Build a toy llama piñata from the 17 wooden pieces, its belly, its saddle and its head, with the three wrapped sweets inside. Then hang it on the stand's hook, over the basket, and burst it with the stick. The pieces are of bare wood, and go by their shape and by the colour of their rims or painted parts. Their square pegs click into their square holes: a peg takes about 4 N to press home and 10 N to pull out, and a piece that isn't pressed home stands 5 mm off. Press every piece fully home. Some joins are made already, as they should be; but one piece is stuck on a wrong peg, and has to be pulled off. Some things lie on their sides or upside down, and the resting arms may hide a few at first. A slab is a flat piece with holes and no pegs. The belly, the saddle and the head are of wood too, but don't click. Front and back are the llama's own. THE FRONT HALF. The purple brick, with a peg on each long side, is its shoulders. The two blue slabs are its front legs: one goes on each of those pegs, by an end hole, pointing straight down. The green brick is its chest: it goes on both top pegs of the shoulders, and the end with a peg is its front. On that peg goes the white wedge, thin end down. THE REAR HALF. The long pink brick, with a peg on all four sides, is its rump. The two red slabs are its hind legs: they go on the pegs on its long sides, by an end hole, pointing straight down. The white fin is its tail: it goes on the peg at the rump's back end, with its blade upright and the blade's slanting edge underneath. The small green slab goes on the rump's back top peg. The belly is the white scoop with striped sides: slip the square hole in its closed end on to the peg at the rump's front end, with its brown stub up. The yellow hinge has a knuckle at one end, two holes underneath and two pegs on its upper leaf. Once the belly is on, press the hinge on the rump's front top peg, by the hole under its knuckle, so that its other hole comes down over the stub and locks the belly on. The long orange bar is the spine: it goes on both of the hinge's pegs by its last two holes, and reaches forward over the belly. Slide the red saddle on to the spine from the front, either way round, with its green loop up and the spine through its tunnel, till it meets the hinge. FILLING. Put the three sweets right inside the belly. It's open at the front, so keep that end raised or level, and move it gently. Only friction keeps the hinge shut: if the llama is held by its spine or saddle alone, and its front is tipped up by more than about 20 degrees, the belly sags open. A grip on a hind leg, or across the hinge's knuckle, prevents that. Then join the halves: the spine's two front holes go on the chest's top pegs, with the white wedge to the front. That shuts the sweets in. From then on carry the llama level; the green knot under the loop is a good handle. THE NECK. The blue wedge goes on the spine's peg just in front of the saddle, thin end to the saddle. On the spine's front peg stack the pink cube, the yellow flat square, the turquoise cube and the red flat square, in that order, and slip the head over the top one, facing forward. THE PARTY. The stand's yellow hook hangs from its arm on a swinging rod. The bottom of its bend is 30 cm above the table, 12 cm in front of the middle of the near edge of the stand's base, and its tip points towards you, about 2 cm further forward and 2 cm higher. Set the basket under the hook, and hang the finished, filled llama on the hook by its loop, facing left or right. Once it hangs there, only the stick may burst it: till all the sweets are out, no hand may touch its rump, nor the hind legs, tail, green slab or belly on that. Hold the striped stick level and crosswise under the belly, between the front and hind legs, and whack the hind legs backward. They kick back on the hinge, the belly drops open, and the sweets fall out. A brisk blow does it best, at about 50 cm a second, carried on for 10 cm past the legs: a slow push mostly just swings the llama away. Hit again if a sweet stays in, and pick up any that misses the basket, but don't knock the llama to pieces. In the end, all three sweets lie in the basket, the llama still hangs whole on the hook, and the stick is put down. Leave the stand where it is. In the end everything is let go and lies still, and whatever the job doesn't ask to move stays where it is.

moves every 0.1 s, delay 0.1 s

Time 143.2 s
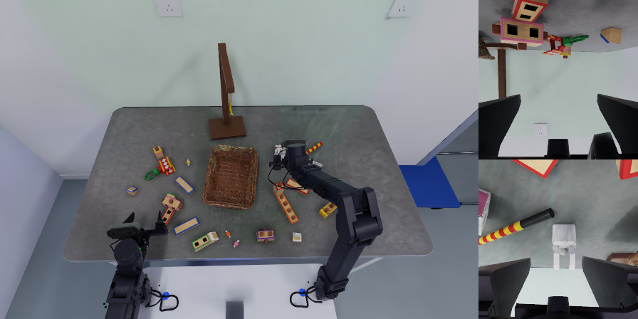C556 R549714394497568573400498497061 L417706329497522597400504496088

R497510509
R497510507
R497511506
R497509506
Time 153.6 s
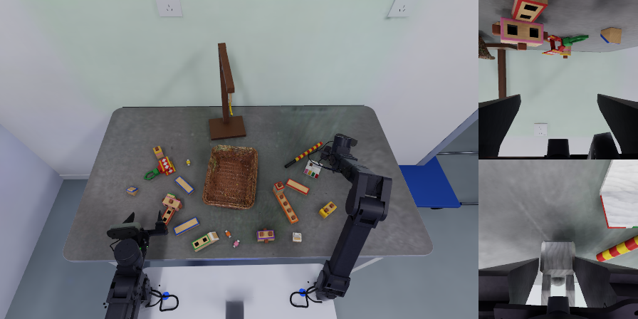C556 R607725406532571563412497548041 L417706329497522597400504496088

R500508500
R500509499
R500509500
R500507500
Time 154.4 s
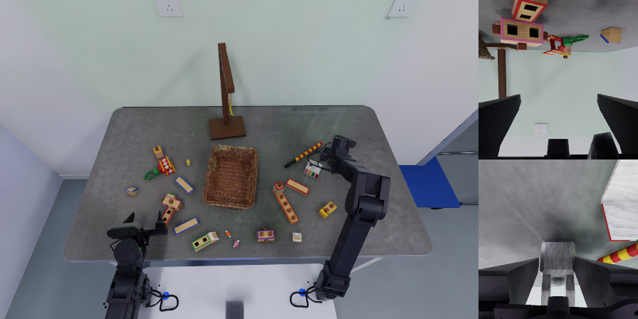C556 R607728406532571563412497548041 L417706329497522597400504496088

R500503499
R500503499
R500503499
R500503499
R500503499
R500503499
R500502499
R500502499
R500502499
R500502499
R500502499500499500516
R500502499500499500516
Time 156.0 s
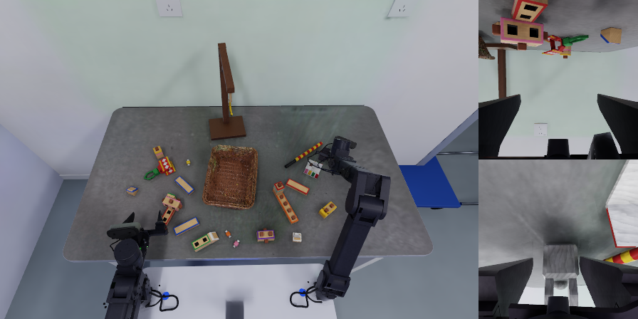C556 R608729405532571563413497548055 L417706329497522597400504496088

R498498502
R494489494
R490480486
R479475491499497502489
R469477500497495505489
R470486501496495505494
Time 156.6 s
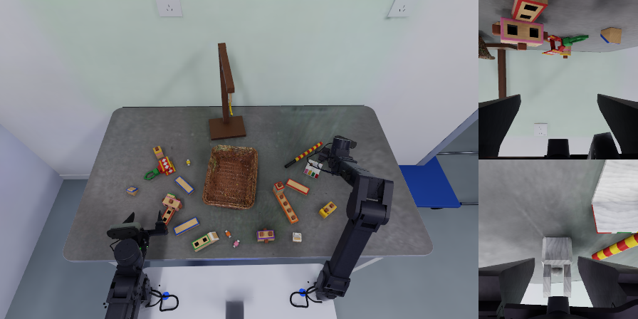C556 R604723402530572563412497547048 L417706329497522597400504496088

R468490503495495506500
R466490507495495507500
R462490509495494507500
R459492505493493508500
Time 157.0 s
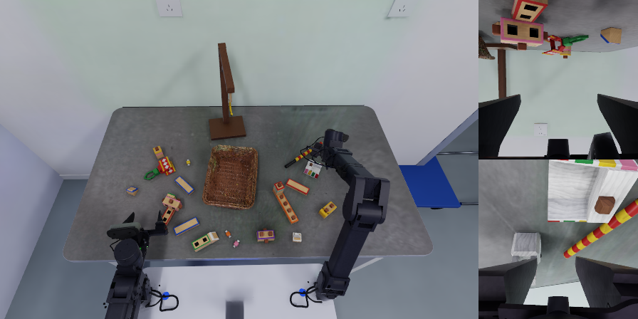C556 R592718405521577560409493541045 L417706329497522597400504496088

R459492502492493508500
R461491500492494507500
R460491497492494507500
R459492494492494507500
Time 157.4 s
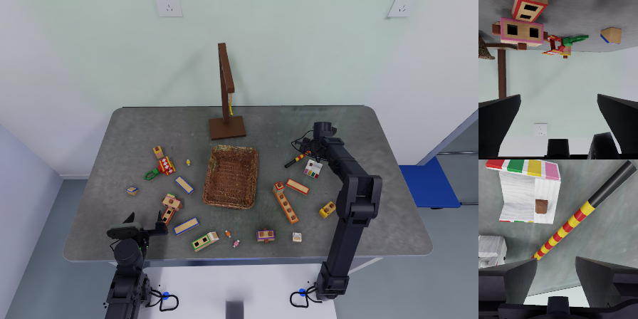C556 R577715406509583555407488534045 L417706329497522597400504496088

R460492494492494506500
R460493491491495506500
R461494488491495506500
R461494487491495506500
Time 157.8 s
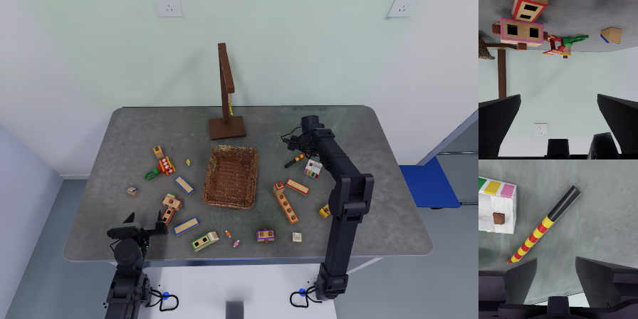C556 R563712405499589546405485528045 L417706329497522597400504496088

R462495486491495506500
R462496483490495505500
R462496482490495505500
R463497480490495504500
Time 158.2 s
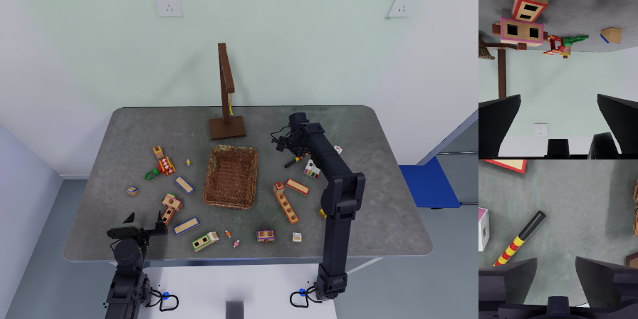C556 R549710400491593536405481523045 L417706329497522597400504496088

R464498478490495504500
R464498478489496504500
R465498477489496504500
R467498475489496503500
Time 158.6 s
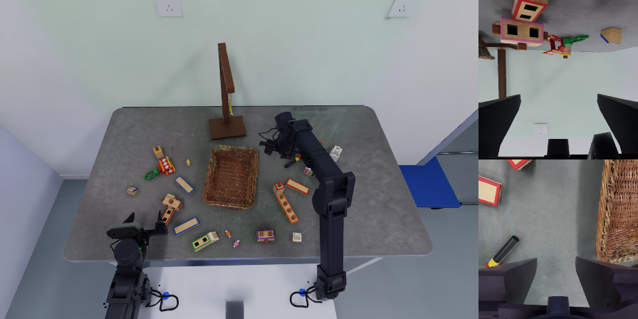C556 R535710394485596524404480520045 L417706329497522597400504496088

R471498475490496503500
R480498482493497502500
R484500485494498501500
R485502487494499501500
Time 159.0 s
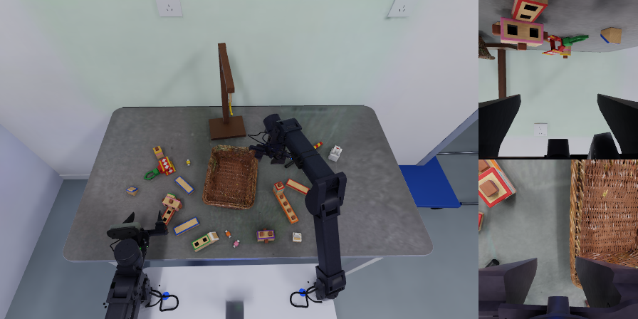C556 R526710387481597513404479517045 L417706329497522597400504496088

R486502487495499501500
R487501488496498501500
R490500490496499500500
R492501491496499500500
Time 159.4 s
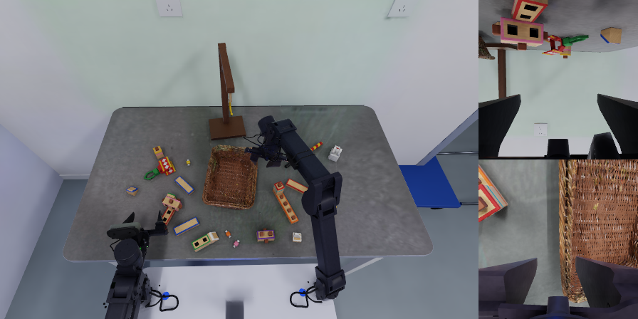C556 R521711384480598508404479517045 L417706329497522597400504496088

R493501491497499500500
R493500492497499500500
R493500492497499500500
R493499493
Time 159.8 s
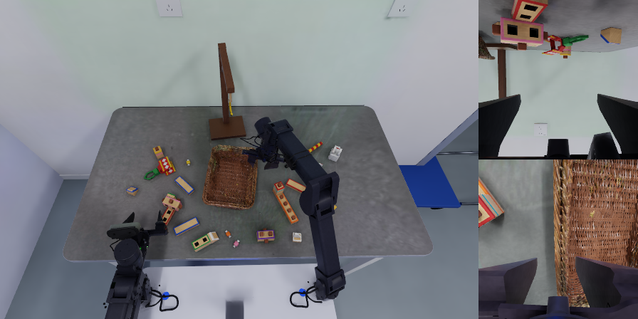C556 R519712382480598505404479516045 L417706329497522597400504496088

R496499495
R498498496
R499498497
R499499497
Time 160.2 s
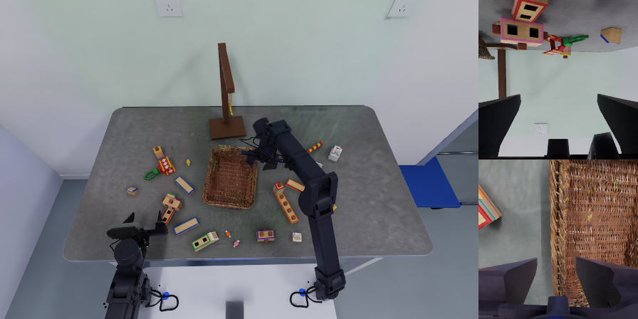C556 R518712381480598504403480516045 L417706329497522597400504496088

R499499497
R499498497
R499498497
R499499497
R499498497
R499498497
R499498497
R499498497
R499499497
R499499497
R499498497
R499498497
R499498497
R497506497
R495513497
R494516499
R495513501
R496510500
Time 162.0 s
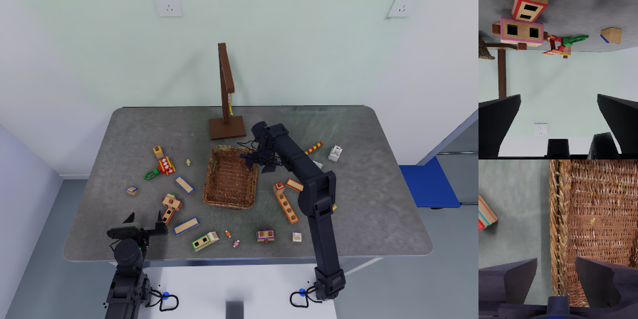C556 R517717380480598503403480516045 L417706329497522597400504496088

R497509499
R496507499
R496507500
R497507500
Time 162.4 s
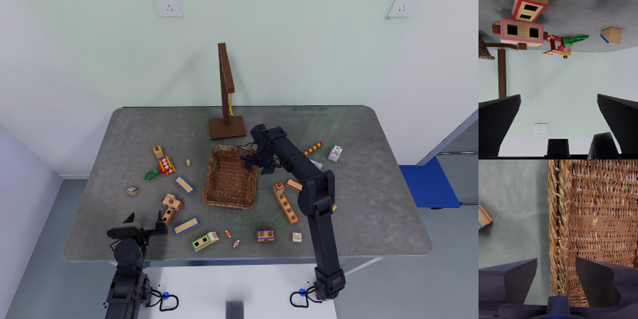C556 R516720380480598503403480516045 L417706329497522597400504496088

R498507499
R498505499
R498505499
R498503499499500501460
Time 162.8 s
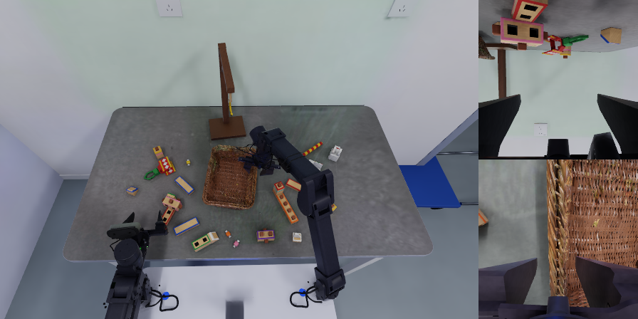C556 R516722381480598504403480516045 L417706329497522597400504496088

R498502499499499500460
R499500499499499500470
R501500499500500499483
R501501498500500499483
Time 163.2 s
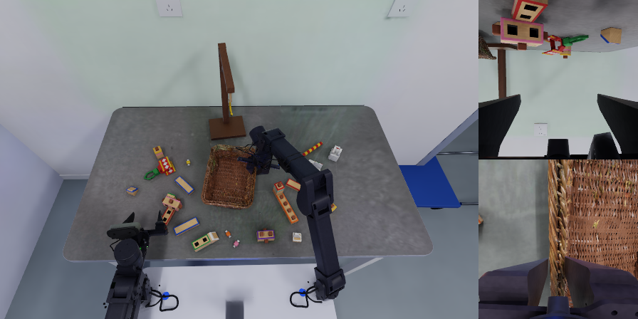C556 R515723381478598503404478516018 L417706329497522597400504496088

R502501498499500499483
R502501498
R502501498
R502501498
R502501498
R502501498
R502501498
R502501498
R502501498
R502501498
R502501498
R502501499
R502501499
R502501498
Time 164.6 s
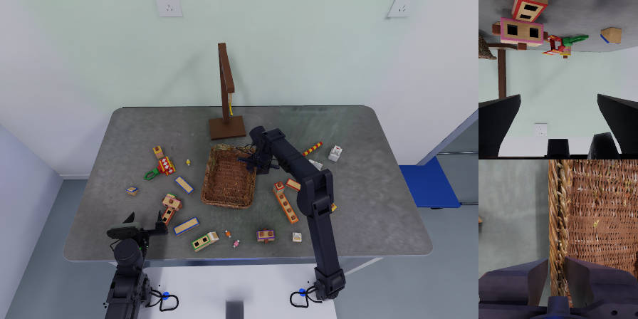C556 R514723381478597503404477516018 L417706329497522597400504496088

R502490499500501498490
R502480499
R505471501501508499490
R507468502501513499485
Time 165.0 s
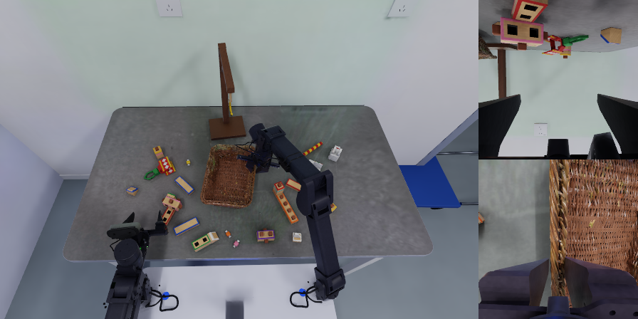C556 R515719381479598503404479518016 L417706329497522597400504496088

R504466503502516502486
R503466505503518504486
R503470505503518504490
R503472505503518504490
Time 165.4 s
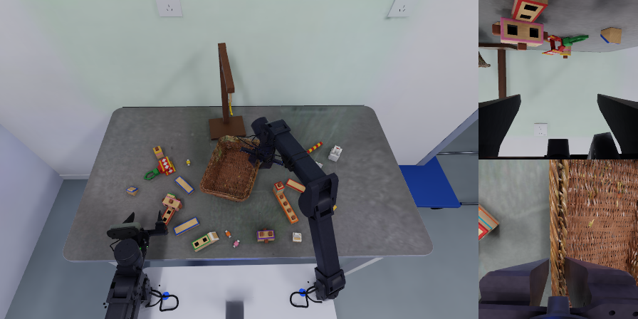C556 R518709381482598508409481536016 L417706329497522597400504496088

R502474504503518505490
R502474504503518505490
R501478505503518505490
R501481505503518504490
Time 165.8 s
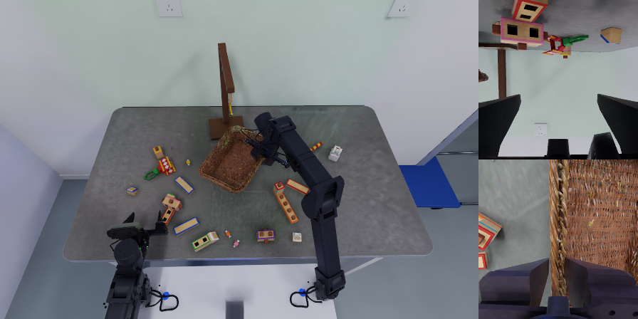C556 R520702382483598514419478555016 L417706329497522597400504496088

R499485505502518504490
R498487506502518504490
R495491505502518504490
R493495505502518504490
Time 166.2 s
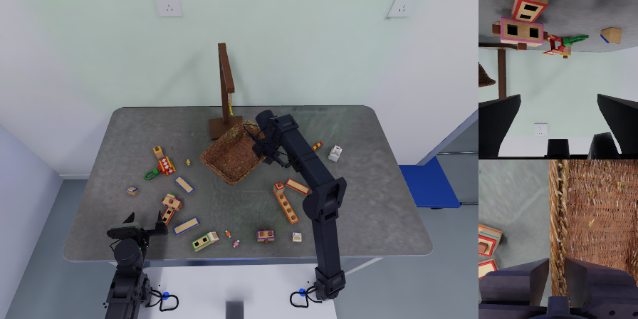C556 R522699382485597518434477572016 L417706329497522597400504496088

R491499506501518504490
R490502508501518503490
R489509508501518502490
R487514507500518501490
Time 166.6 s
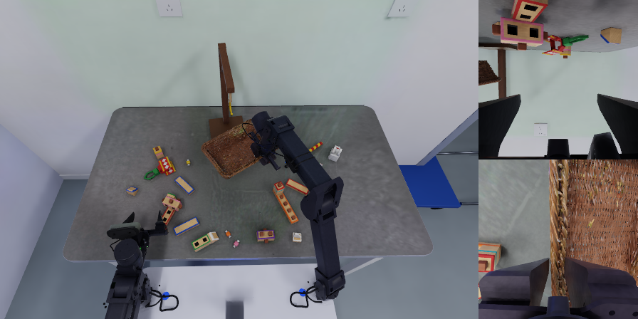C556 R520701383488597519452477585016 L417706329497522597400504496088

R486517507500518501490
R486519507500518501490
R487521507501518501490
R488521506501517501490
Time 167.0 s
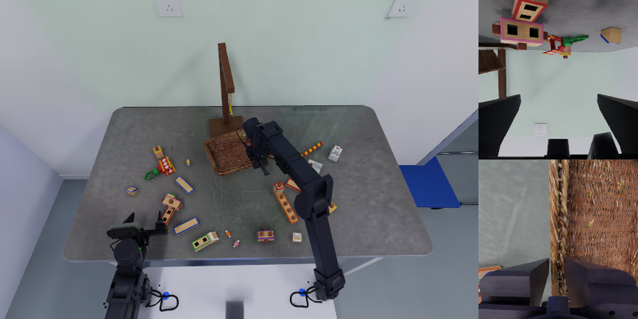C556 R516710383494598518471481594016 L417706329497522597400504496088

R491514505502512501490
R494511505502507501490
R496510505503504501490
R497511505503503501490
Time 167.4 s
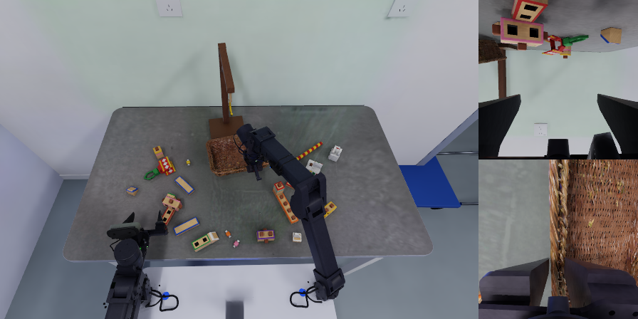C556 R513717383496598519483481597016 L417706329497522597400504496088

R497509503501503501490
R498508500
R499509498
R499511497498501500490
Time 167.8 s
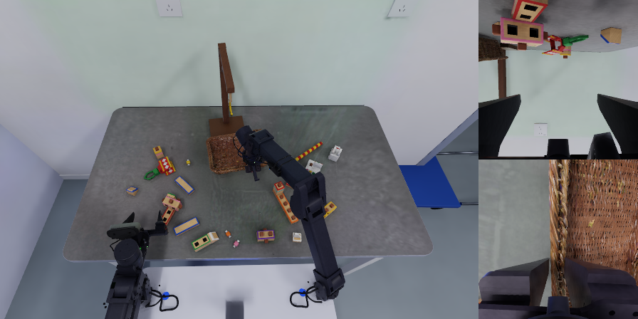C556 R512719385496597523486477596016 L417706329497522597400504496088

R498513496498501500490
R499514494497502500490
R500512493496501500490
R501510492495500500490
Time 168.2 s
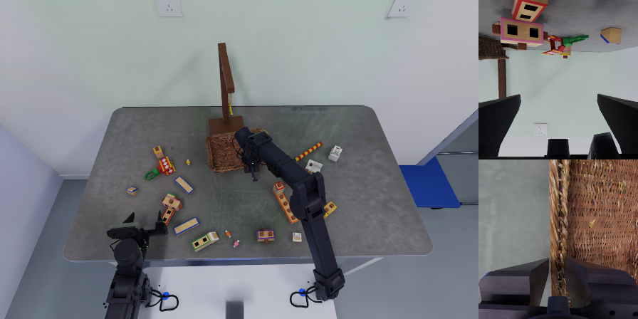C556 R511721387497597526488474596016 L417706329497522597400504496088

R502509491495500500490
R502509491495500500490
R502509491494500500490
R502509491494500500490
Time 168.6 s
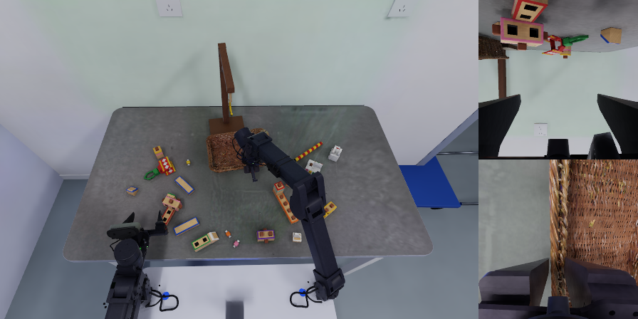C556 R511721387497596526488474596016 L417706329497522597400504496088

R502509491494500500490
R502509491495500500490
R502509491495500500490
R502509491495500500490
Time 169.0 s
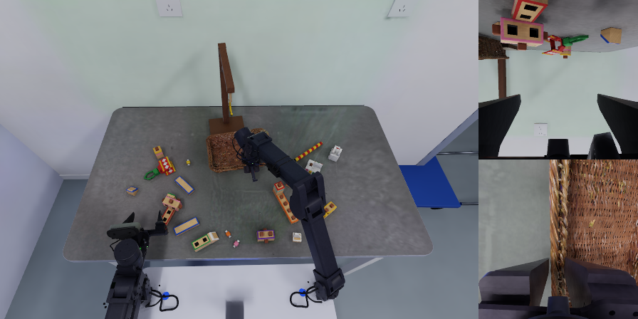C556 R511721387497596526488474596016 L417706329497522597400504496088

R502509491494500500490
R502509491494500500490
R502509491494500500490
R502509490494500500490
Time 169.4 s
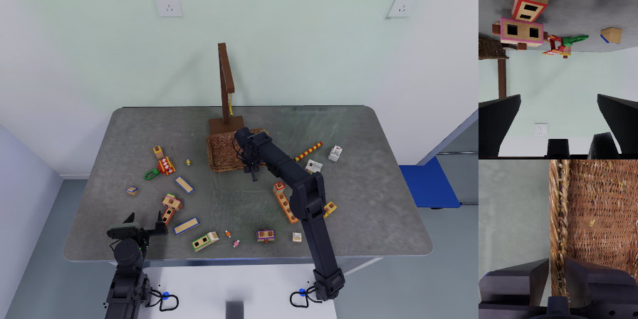C556 R511721387497597526488474596016 L417706329497522597400504496088

R502509490495500500490
R502509491495500500490
R502509491494500500490
R502509491494500500490
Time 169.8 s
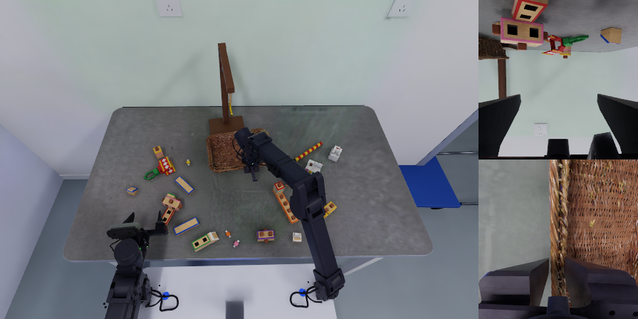C556 R511721387497596526488474596016 L417706329497522597400504496088

R502509490494500500490
R502509491494500500490
R502509491494500500530
R502509490494500500530
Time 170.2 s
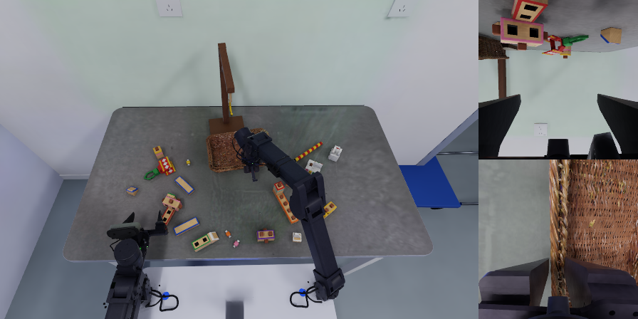C556 R511721386497597525488475596019 L417706329497522597400504496088

R502507493496500500522
hold
hold
hold
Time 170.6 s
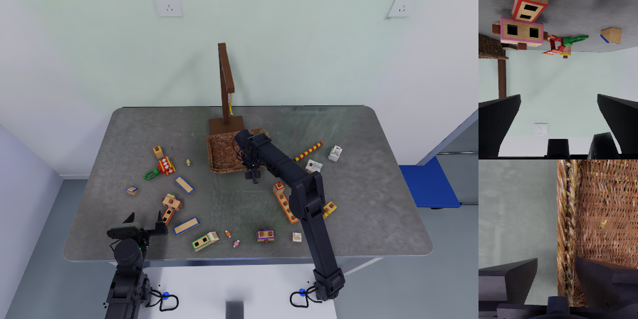C556 R512724384497598520488479597044 L417706329497522597400504496088

hold
hold
hold
hold
hold
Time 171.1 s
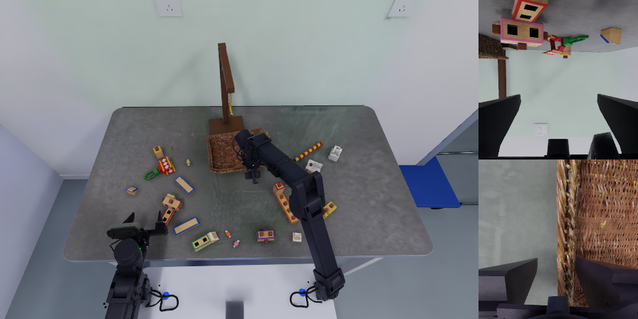C556 R512724384497598520488479597044 L417706329497522597400504496088

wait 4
R501487497
R502474495
R515471494499498499506
R527476493498496497506
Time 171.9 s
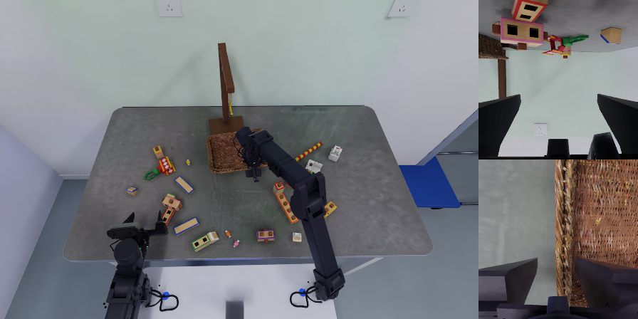C556 R513718384496598521488479597045 L417706329497522597400504496088

R531484493497495497500
R534492492497495496500
R535497492497494497500
R537499492498493497500
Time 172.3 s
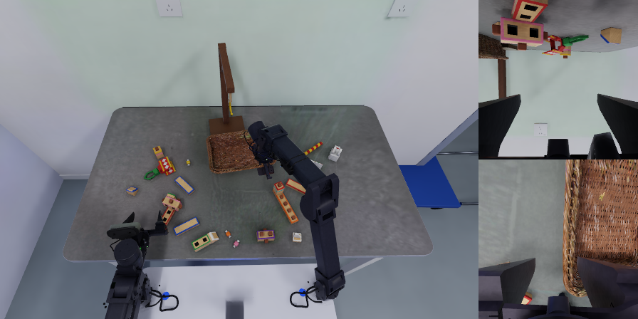C556 R525712382499598518484482597049 L417706329497522597400504496088

R524499496499494498500
R522499495499494498500
R527500490498493498500
R536499489497493498500
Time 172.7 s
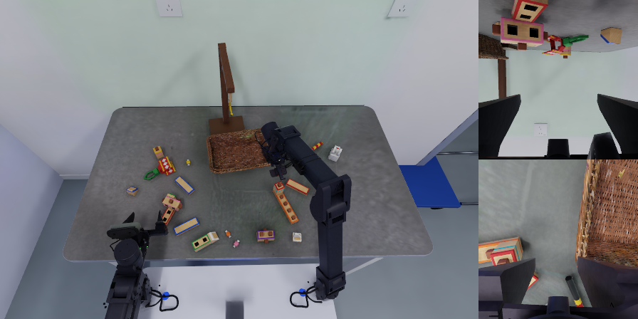C556 R536712379500599515477485596049 L417706329497522597400504496088

R525499495499495498500
R521500491499495499500
R525501486498494499500
R534500484498493498500
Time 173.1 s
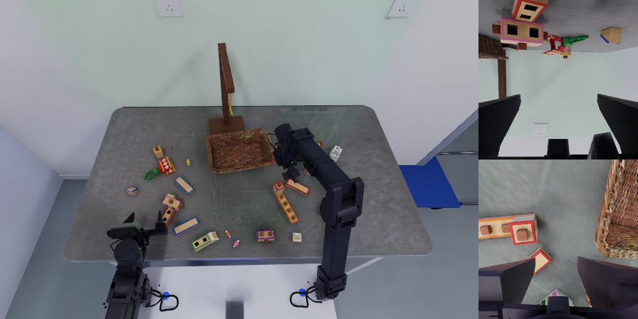C556 R546712375501599513472488595049 L417706329497522597400504496088

R524500491499495498500
R520501489499494499500
R524502483498493499500
R532502479497493499500
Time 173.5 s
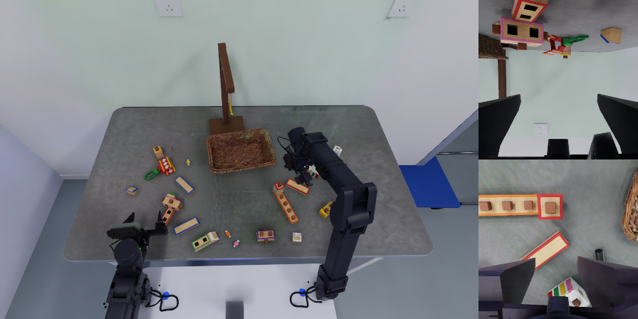C556 R557712370501599510466491594049 L417706329497522597400504496088

R521501488499495499500
R517502486499494499500
R521503480498493499500
R528503475497493499500
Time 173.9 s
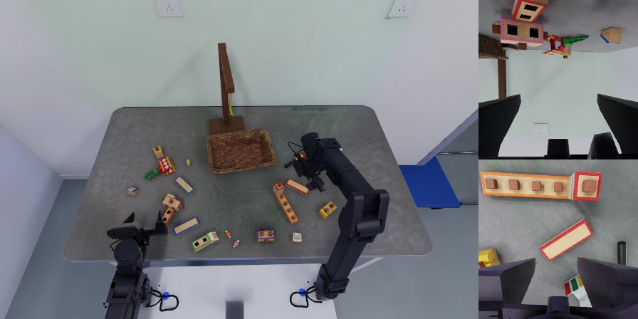C556 R566713364502600507461494592049 L417706329497522597400504496088

R518502484499495500500
R514503483499494500500
R517505477499493500500
R521505474498493500500
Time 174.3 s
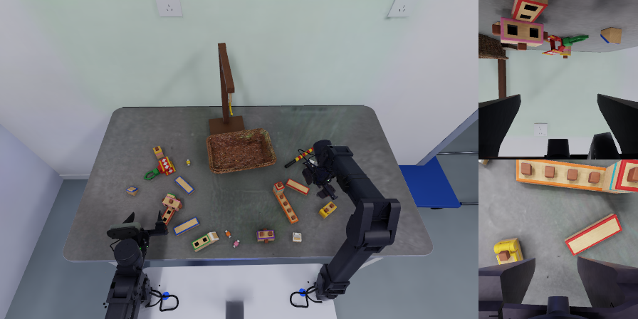C556 R574714355502600505455497589049 L417706329497522597400504496088

R515503483499494500500
R509505487499495501500
R507507487500496501500
R508507488500496500500
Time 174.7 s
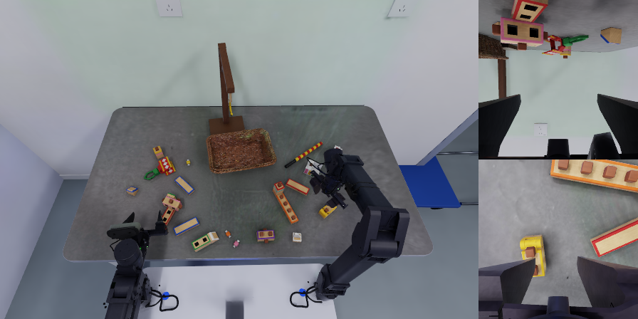C556 R580717348501600502451499587049 L417706329497522597400504496088

R506505491500496500500
R505504494500497500500
R504503495
R504503495500498500500
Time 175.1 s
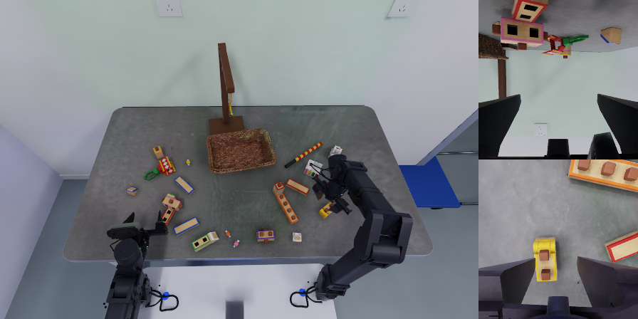C556 R582719344501600501448500585049 L417706329497522597400504496088

R503502495
R503502495500498500500
R503502496
R502502498
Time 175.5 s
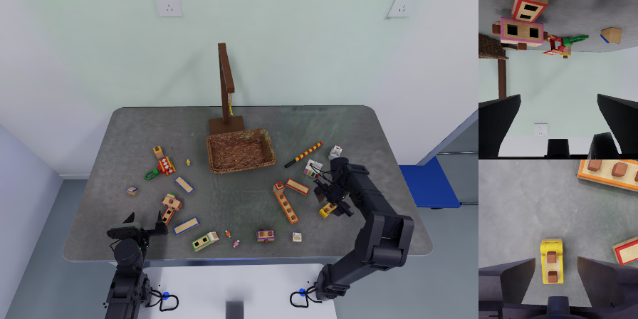C556 R584720342501600500447500585049 L417706329497522597400504496088

hold
hold
R500499502
hold
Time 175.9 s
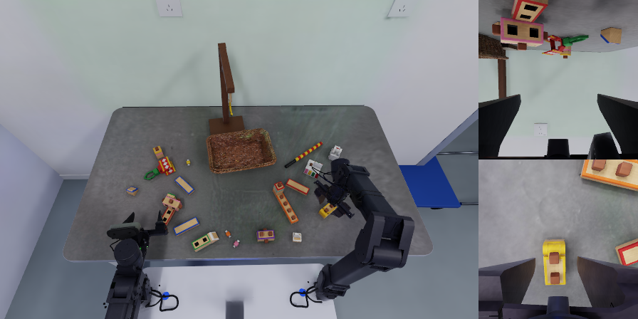C556 R584721341501600500446500584049 L417706329497522597400504496088

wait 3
R501506498501498500500
R503513495
R503511496
R501511499
R500512500
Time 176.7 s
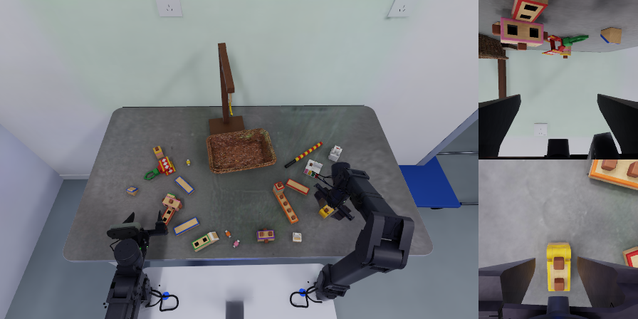C556 R585724340501600501445500583049 L417706329497522597400504496088

R500511500
R500509500
R500508500
R500509500
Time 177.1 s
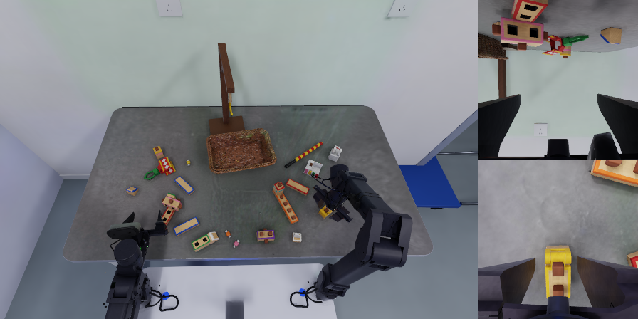C556 R585728340501600501445500583049 L417706329497522597400504496088

R500509500
R500506500
R501505500
R500505500
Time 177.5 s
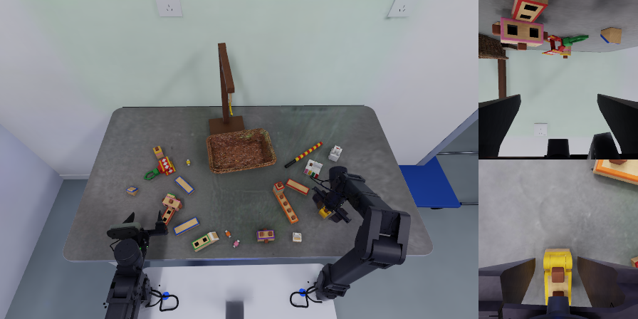C556 R585730340501600501445500583049 L417706329497522597400504496088

R500504499499500501460
R500502499499500501460
R500501499499500500466
R500501499500500500470
